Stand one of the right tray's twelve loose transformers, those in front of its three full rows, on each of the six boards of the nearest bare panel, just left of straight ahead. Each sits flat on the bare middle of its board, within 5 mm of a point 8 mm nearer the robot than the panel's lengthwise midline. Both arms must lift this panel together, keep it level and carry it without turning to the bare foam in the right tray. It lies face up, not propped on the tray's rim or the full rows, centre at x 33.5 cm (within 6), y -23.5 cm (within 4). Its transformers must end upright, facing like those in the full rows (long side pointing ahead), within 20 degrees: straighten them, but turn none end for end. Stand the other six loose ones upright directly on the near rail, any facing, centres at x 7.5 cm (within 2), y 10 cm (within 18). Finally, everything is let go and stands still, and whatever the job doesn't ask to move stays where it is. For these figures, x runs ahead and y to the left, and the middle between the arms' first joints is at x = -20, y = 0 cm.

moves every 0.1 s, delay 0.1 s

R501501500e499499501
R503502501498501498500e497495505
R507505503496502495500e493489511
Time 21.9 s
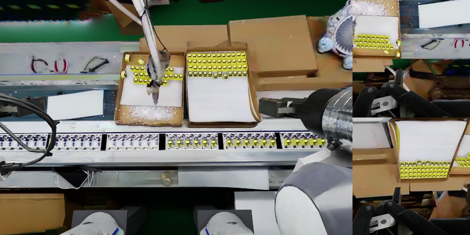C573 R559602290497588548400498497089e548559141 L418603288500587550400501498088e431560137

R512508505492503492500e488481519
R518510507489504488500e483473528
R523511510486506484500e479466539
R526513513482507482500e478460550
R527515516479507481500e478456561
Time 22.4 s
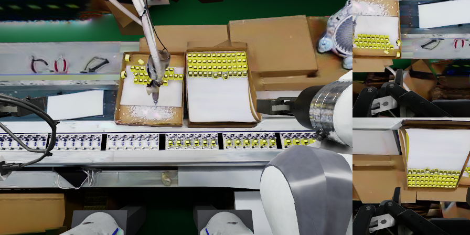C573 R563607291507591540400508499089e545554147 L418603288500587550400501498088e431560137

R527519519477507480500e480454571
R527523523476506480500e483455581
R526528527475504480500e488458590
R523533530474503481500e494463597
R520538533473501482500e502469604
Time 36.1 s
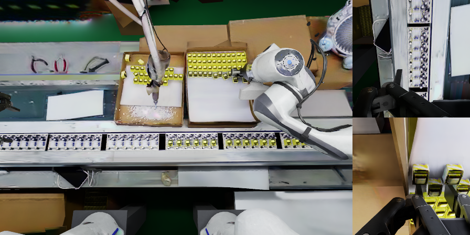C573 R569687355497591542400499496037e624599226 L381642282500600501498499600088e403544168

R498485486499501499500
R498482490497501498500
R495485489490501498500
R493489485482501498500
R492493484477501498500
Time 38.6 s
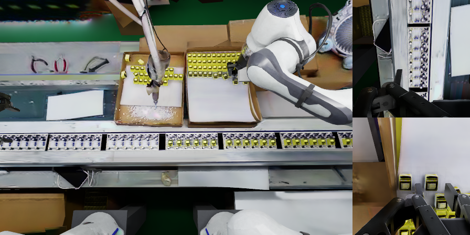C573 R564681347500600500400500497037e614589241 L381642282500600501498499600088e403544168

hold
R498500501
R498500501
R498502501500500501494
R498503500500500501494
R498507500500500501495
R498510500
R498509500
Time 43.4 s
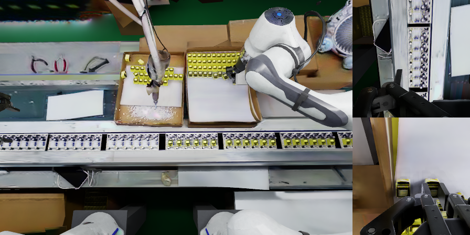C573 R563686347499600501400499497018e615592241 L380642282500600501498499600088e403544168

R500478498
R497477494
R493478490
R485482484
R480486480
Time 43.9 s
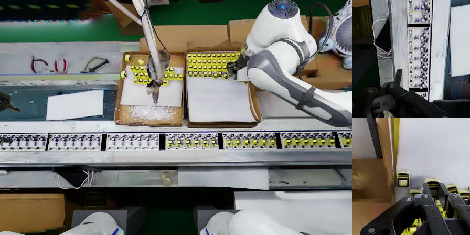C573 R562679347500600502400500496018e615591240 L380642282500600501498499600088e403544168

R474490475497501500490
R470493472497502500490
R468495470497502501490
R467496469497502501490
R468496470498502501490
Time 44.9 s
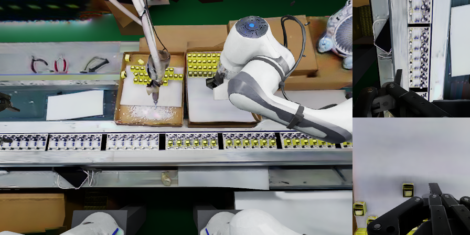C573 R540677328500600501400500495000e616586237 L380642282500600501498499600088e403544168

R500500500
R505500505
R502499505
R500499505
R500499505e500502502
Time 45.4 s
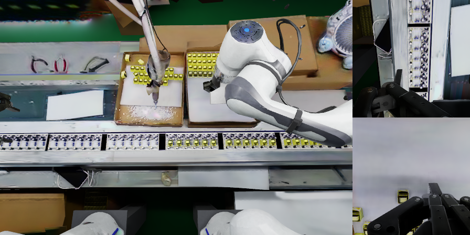C573 R540677326501600500400501495000e615586236 L380642282500600501498499600088e403544168

R511501517e497499505
R534508538e499510510
R545512548500500502500e500516513
R538511542e499515513
R519509530
R500506519499499503500
R492504513499499503500
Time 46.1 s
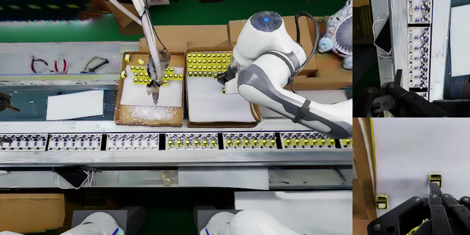C573 R553679336502600501400502496000e616587237 L380642282500600501498499600088e403544168

R491504511499499503500
R494504509499499503500
R497504505
R500503502
hold
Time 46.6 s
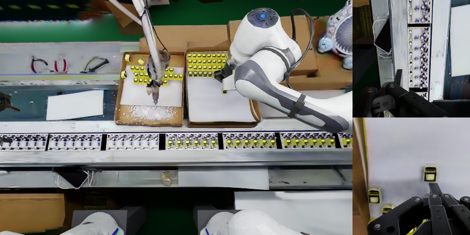C573 R551680339500600500400500495000e615589240 L381642282500600501498499600088e403544168

R502499498
R502498497
R502497496
R501497497
R501497497
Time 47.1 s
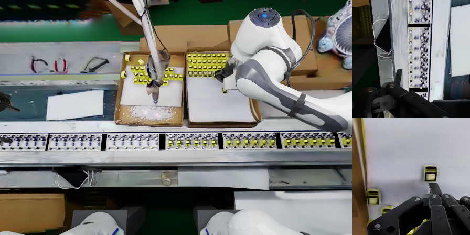C573 R551681339499600500400499495000e615590240 L381642282500600501498499600088e403544168

R501497497
R501497497
R501497497
R500498497
R500499497
R500500497
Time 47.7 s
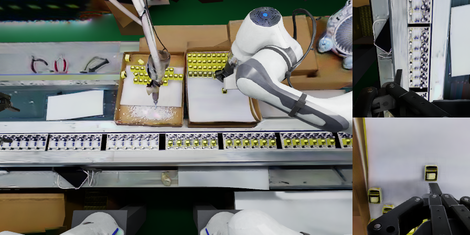C573 R551680340499600500400499495000e615590240 L381642282500600501498499600088e403544168

R500500497
R500500498
hold
hold
hold
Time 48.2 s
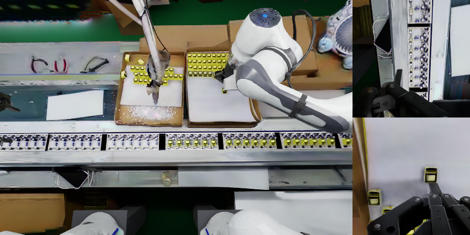C573 R551680339499600500400499495000e615590239 L381642282500600501498499600088e403544168

hold
R500500499500500499531
R500501498500500499531
R500503495500499500529
R500505493501499500516
R501507492
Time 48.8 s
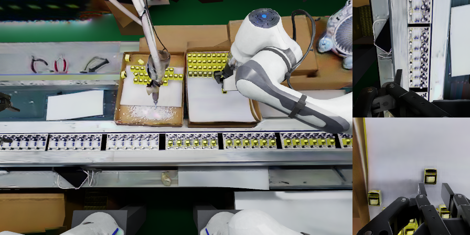C573 R551680338500600499400500494030e615590239 L381642282500600501498499600088e403544168

R501507492
R501507495
R500506499
R500507502
R500508504
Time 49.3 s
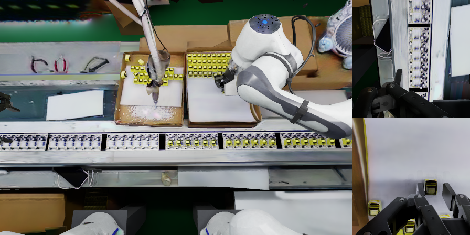C573 R551682334499600498400499494031e617590237 L381642282500600501498499600088e403544168

R500511505
R500513506
R500513507
R500513507
R500513508503499499500
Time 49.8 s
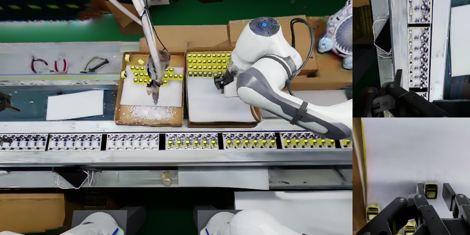C573 R551683333499600497400498494031e617590237 L381642282500600501498499600088e403544168

R500512509503499499500
R499511509503499499500
R499509510503499499500
R498508510503499499500
R498508510503499499500
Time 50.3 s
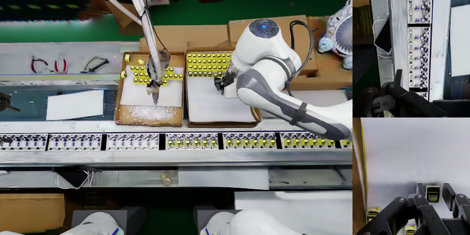C573 R552685333499600497400499494031e617590237 L381642282500600501498499600088e403544168

R498508510503499499500
R498507509
R498505507
R499502505
R499501504
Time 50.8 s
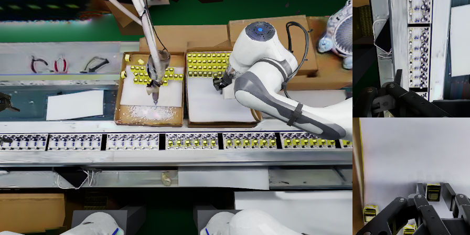C573 R551687334500600499400500492031e616590238 L381642282500600501498499600088e403544168

R500500503
R499500503
R499501502
R498501501
R498501500
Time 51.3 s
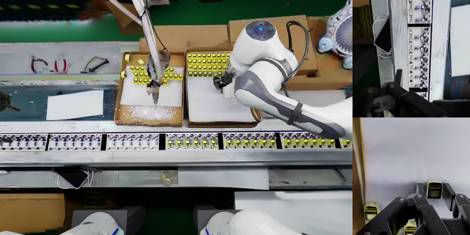C573 R552687335500600500400500493031e616591238 L381642282500600501498499600088e403544168

hold
hold
hold
hold
R502499499
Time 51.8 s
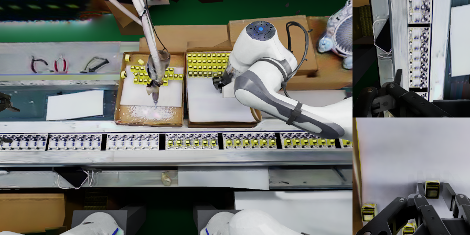C573 R551687336499600500400499493031e617592238 L381642282500600501498499600088e403544168

R502499499
R501499499500500499469
R501499499500500499469
R501499499500500499471
R501499499500500500483
R500499499500500500483
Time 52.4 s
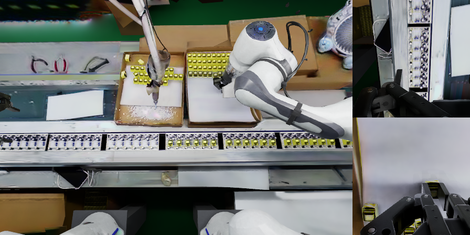C573 R551687336499600500400499493017e617592238 L381642282500600501498499600088e403544168

R500499499500500500483
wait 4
R500497499
R500496499
R500492499
R500488499
R500482498
R501478497
R498476494
R495477490
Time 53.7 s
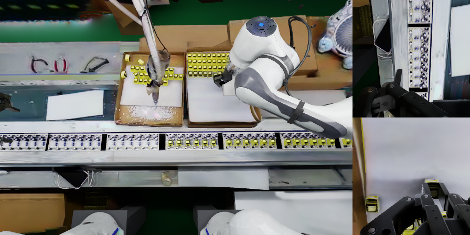C573 R551682337500600501400500493017e616591238 L380642282500600501498499600088e403544168

R488481484
R483485479
R476490473
R472493469
R470495466
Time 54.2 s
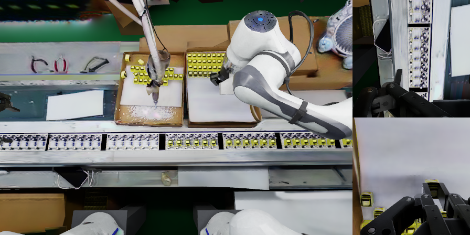C573 R545677334499600502400499493017e616590237 L380642282500600501498499600088e403544168

R470496465
R471496465
R471496466
R471496467
R471496468499501499490
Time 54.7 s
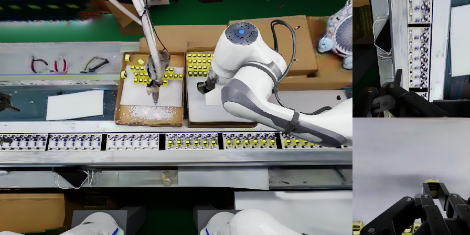C573 R534676324499600501400499493017e616589237 L380642282500600501498499600088e403544168

R470496469
R469496470
R467497471
R467497471
R467497471
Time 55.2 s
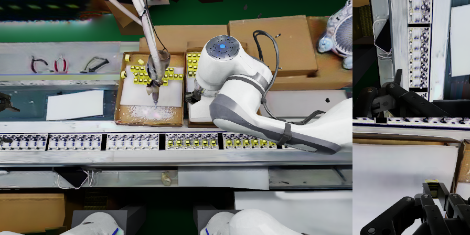C573 R523676314499600501400499494017e615588238 L380642282500600501498499600088e403544168

R467497471
R467497472499501500490
R467497472
R466497474
R466498475
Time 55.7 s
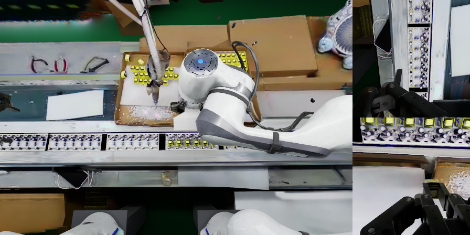C573 R510675304499600501400499495017e612586243 L380642282500600501498499600088e403544168

R465499478
R464500480
R462501483
R462502485499501499490
R461503486
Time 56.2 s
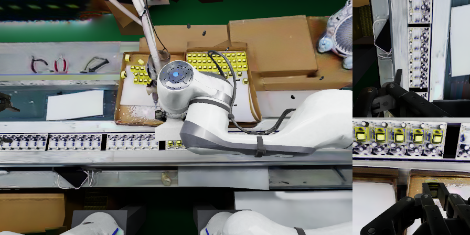C573 R498675298498600501400499495017e607585249 L380642282500600501498499600088e403544168

R462505488
R462506491
R462506494
R462505495
R461505495
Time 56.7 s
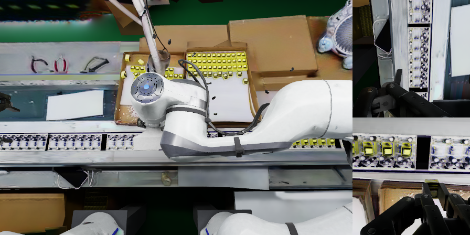C573 R484677292499600501400499495018e598584258 L380642282500600501498499600088e403544168

R461505495
R461505495499502499490
R461505495
R461505496
R461504496
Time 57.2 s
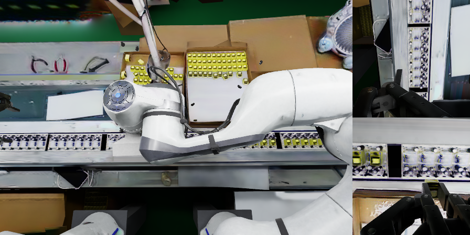C573 R470679287499600500400499495018e586584266 L380642282500600501498499600088e403544168

R461504496
R461504496
R461504496
R461504495
R461504495
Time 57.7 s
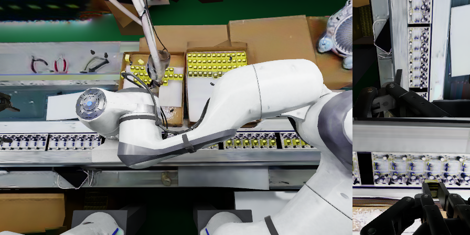C573 R456680283499600500400499495018e573585273 L380642282500600501498499600088e403544168

R461505495500502500490
R462505496
R473504498
R477505500
R480507501
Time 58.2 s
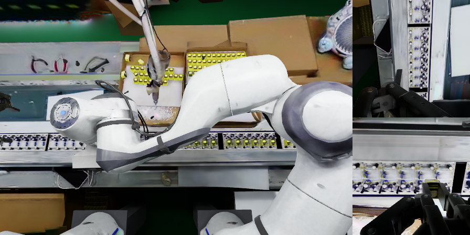C573 R443682280499600501400499496018e560586277 L380642282500600501498499600088e403544168

R484507502
R486509501
R487510501
R489510501
R491511502
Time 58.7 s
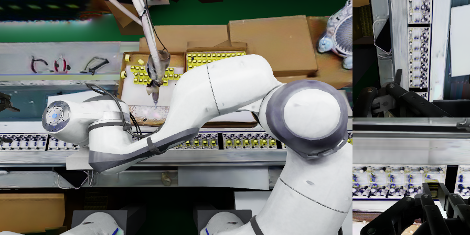C573 R439684279500600501400500497018e555586278 L380642282500600501498499600088e403544168

R493511503
R495510504
R495509505
R495508505
R495507504
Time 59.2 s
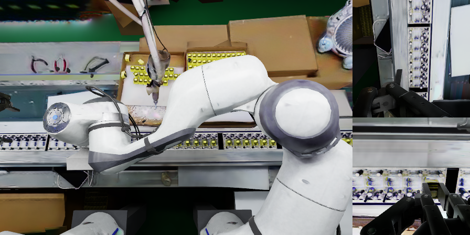C573 R438687278501600500400501497018e553587278 L380642282500600501498499600088e403544168

R494506504
R494505503
R494505503
R494504503
R494504504
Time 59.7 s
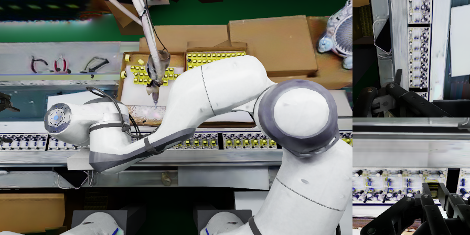C573 R438688278501600500400501497018e553587278 L380642282500600501498499600088e403544168

R496503503
R497502503
R499500502
hold
hold
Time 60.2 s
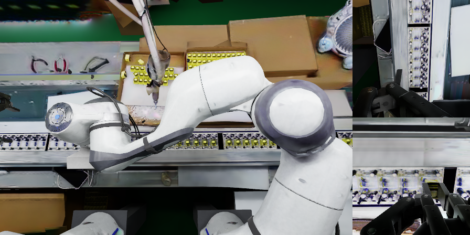C573 R436689279499600500400499497018e552587278 L380642282500600501498499600088e403544168

hold
hold
hold
hold
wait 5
R501501498
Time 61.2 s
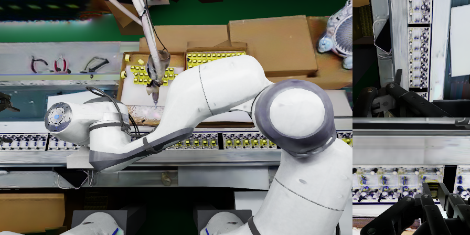C573 R436689280499600501400499497018e552587278 L380642282500600501498499600088e403544168

R501501498
R499501498
R497501498
R495501498
R493502498
R493503500
R494504501
R495506503
R496507503
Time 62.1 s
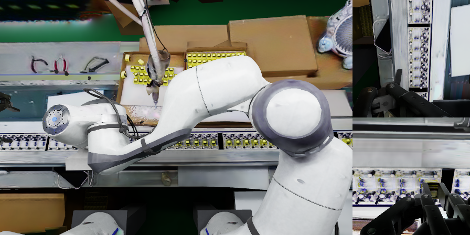C573 R435689278499600501400499496018e551587278 L380642282500600501498499600088e403544168

R497507503
R496507503
R496507503
R496506503
R495505503
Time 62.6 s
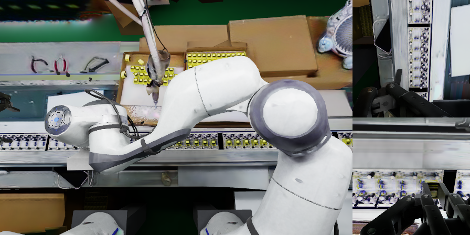C573 R436691278500600500400500496018e550587278 L380642282500600501498499600088e403544168

R495503503
R495503503
R495502503
R495502502
R496502502
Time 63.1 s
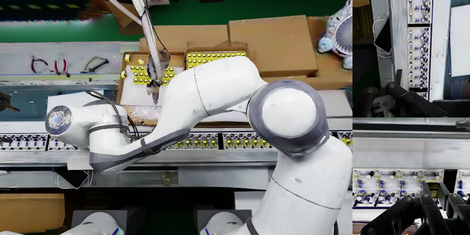C573 R435692279500600501400500496018e550587278 L380642282500600501498499600088e403544168

R496502500
R498502499
R498502498
R499502498
R499502498
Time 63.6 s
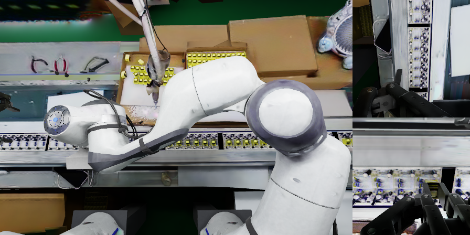C573 R435692280500600501400500497018e549588278 L380642282500600501498499600088e403544168

hold
hold
hold
hold
R502499501
